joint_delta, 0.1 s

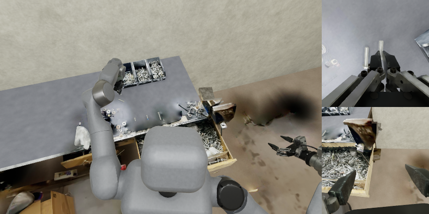R joints -126 39 111 94 40 -23 -75, 304 -565 233, 69 41 -59, 51 -86 0, 88. L joints -41 -74 129 -40 133 16 -59, 671 349 43, 6 8 -99, 94 -34 3, 6. Camera -120 31 1181, 52 1 -85, 6 -100 2

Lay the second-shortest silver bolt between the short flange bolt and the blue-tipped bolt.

L438524502368480377562494
